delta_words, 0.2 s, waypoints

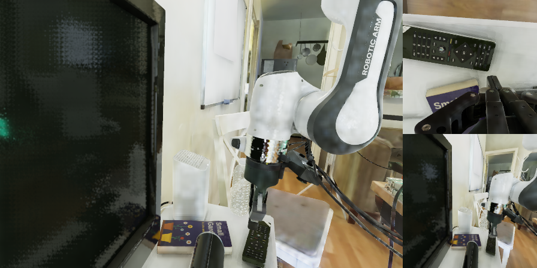R 135 312 421, -5 100 0, -21 -1 -98, 0. Camera 420, 1 23 97, 100 -4 0

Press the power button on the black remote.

R left 13 down 31 tipnear 2 cw 1 close 1
